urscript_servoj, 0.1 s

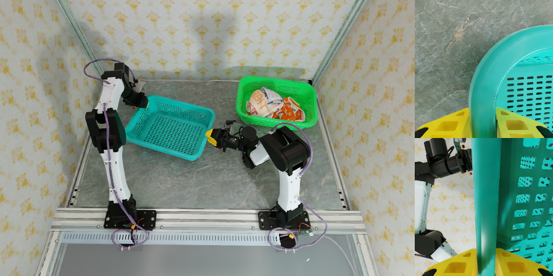R joints 27 116 36 76 -43 88, 328 -2 110, 32 95 -4, -2 -4 -100, 13. L joints 9 136 126 -69 17 21, 507 309 87, 21 -28 -94, -31 -93 21, 17. Camera -168 2 956, 50 0 -87, 0 -100 0
servoj([0.4724, 2.0186, 0.6332, 1.3267, -0.7570, 1.5350]) # right
rq_move(220) # right
servoj([0.1635, 2.3739, 2.1985, -1.2071, 0.3014, 0.3661]) # left
rq_move(209) # left

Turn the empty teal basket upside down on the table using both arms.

servoj([0.4744, 1.9404, 0.6176, 1.2553, -0.7502, 1.4453]) # right
rq_move(255) # right
servoj([0.1712, 2.2609, 2.0557, -1.0965, 0.3360, 0.3667]) # left
rq_move(223) # left
